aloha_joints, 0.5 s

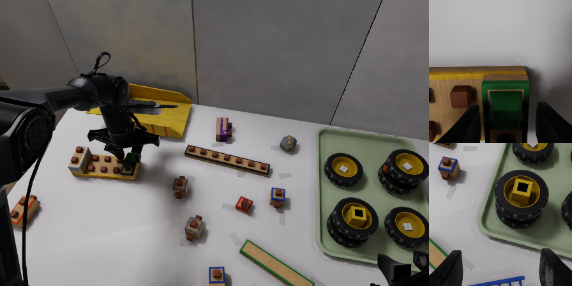R joints 22 36 -27 -7 40 7, 196 -242 215, 68 22 -70, 31 -95 0, 51. L joints -1 120 -80 0 55 -9, 392 301 48, -1 1 -100, 13 -99 -1, 36. Camera -20 -9 693, 61 14 -78, 22 -97 0
[-0.020, 2.089, -1.400, 0.005, 0.958, -0.157, 0.36, 0.386, 0.626, -0.470, -0.118, 0.694, 0.122, 0.51]

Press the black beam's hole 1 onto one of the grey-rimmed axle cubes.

[-0.061, 1.986, -1.407, -0.073, 1.067, -0.514, 0.57, 0.386, 0.626, -0.470, -0.118, 0.694, 0.122, 0.51]
